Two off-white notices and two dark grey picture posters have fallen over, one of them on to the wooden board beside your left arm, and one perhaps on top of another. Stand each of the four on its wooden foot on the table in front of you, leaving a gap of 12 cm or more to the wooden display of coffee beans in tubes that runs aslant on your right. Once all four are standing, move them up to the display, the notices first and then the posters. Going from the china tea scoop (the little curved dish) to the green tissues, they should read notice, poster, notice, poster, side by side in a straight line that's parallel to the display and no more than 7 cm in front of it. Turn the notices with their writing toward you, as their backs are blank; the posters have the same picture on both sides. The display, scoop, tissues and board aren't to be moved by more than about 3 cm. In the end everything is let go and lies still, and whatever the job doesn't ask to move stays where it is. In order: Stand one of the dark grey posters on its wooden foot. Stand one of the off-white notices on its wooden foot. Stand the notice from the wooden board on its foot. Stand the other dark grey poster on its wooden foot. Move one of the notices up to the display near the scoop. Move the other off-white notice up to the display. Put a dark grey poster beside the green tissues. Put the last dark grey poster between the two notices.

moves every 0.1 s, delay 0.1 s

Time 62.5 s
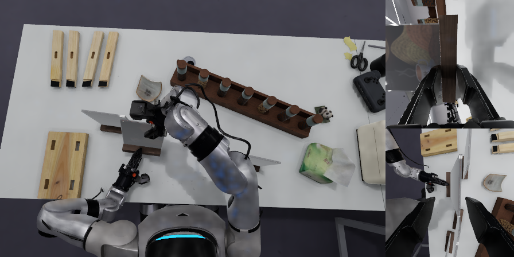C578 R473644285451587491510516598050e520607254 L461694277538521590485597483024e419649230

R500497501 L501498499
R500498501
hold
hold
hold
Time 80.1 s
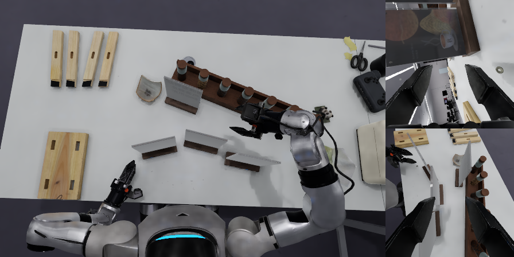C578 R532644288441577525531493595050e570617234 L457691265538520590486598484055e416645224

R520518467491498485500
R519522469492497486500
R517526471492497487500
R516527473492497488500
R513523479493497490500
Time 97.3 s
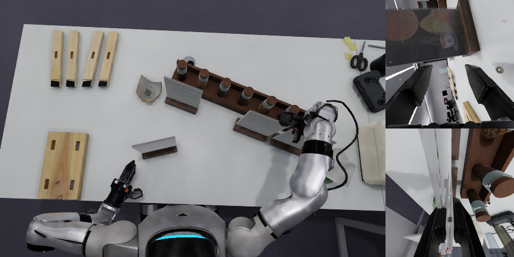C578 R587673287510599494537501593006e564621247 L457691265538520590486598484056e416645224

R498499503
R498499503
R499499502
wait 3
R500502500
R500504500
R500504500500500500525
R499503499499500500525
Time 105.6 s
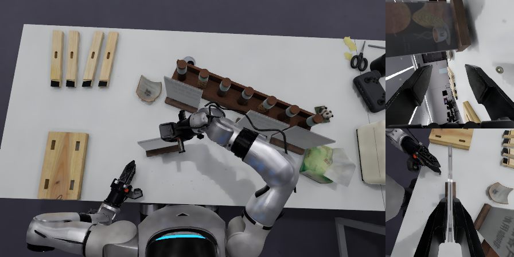C578 R488662281439579491485499599006e548613255 L457691265538520590486598484056e416645224

R532498499499514499495
R532498499500517500495
R535498500500521500495e529503476
R534499499500520499495e526505477
R530499499500518499495
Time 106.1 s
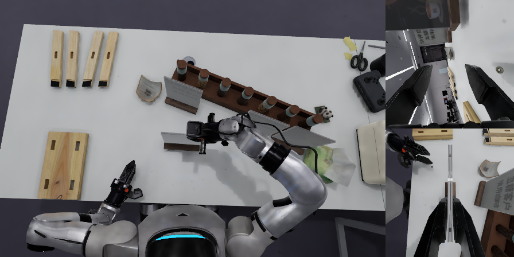C578 R504661282439579508514501599006e560613246 L457691265538520590486598484056e416645224

R528497500501516499495
R526498500500513500495
R525498501500511500495
R528499505500508500495
R531499509500506499495
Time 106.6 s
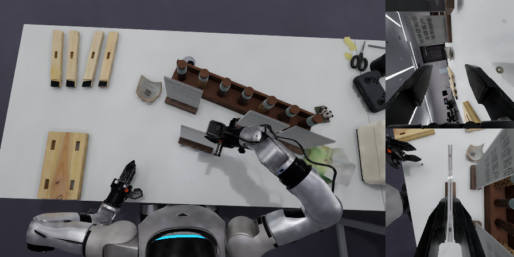C578 R516661283442579520535501594006e567615239 L457691265538520590486598484056e416645224

R531499520501503499495
R531500530
R524499529
R519498531
R515498532
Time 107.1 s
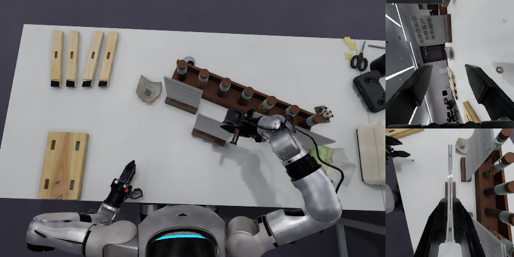C578 R527661293443579522537501593006e567616240 L457691265538520590486598484056e416645224

R509498524
R509498522
R508499520
R506499517
R507499516
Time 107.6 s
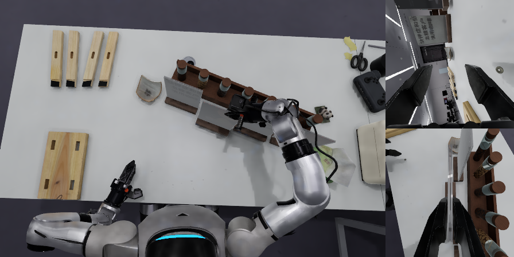C578 R530662302443579522537501593006e563618247 L457691265538520590486598484056e416645224

R506500514
R504501513
R504500511
R504501509
R503502508
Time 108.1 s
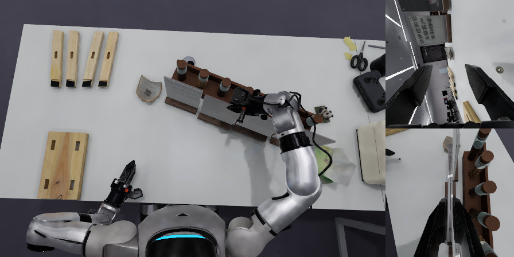C578 R532664306443579522537501593006e561620250 L457691265538520590486598484056e416645224

R503501507
R502501506
R502502506
R502502506
R501500504
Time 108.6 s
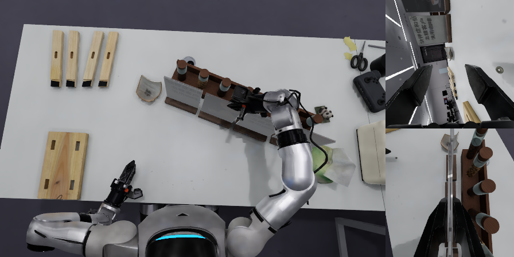C578 R533666309443579522537501593006e559622252 L457691265538520590486598484056e416645224

R501499503
hold
hold
hold
hold
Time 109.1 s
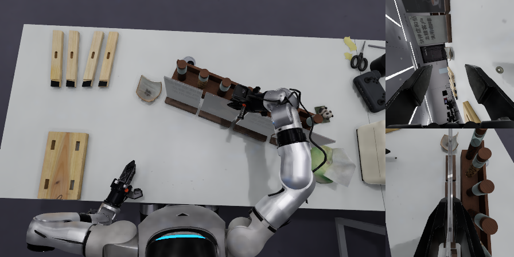C578 R533666309443579522537500593006e559622253 L457691265538520590486598484056e416645224

R500501501
R500503500
R500503500500500500525
R500503500500500500525
R500502499499500500519
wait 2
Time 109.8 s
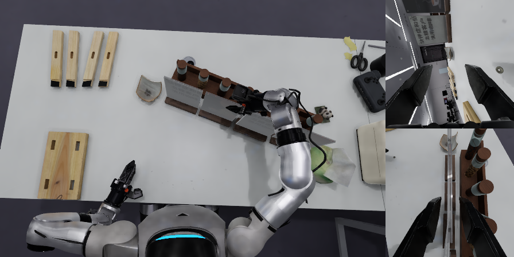C578 R533666309443579523536499593029e559622253 L457691265538520590486598484056e416645224

hold
hold
R507492496500500500521
R513482494500500500521
R519470488500500499512
R521464484
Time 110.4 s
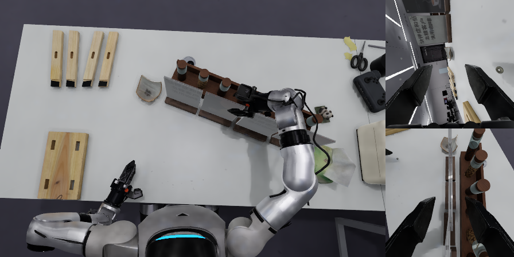C578 R536661308442578523536499593050e561620250 L457691265538520590486598484056e416645224

R514465475
R503470467
R498485474497499499500
R497499486497499499500
R498506496497499499500
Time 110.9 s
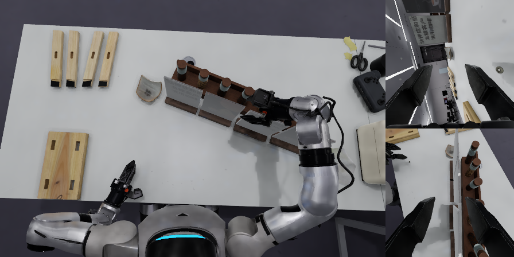C578 R539648299442578524537499593050e565614242 L457691265538520590486598484056e416645224

R499503498
R500502499
R501502500
R500502500
hold
hold
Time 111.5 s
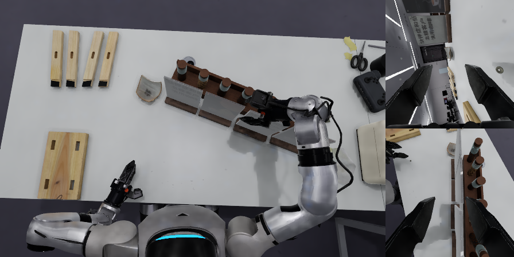C578 R539649299442579523537500593050e565614242 L457691265538520590486598484056e416645224

hold
hold
hold
hold
hold
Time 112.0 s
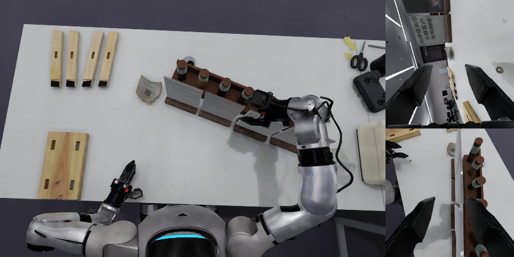C578 R539649299443579523537500593050e565614242 L457691265538520590486598484056e416645224

hold
hold
hold
hold
hold
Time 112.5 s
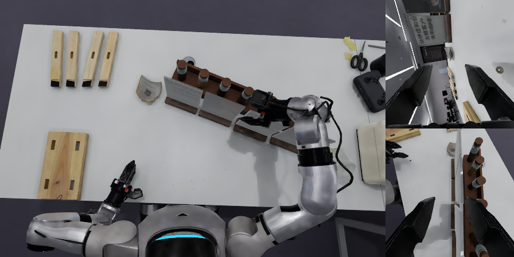C578 R539649299443579523537500593050e565614242 L457691265538520590486598484056e416645224

hold
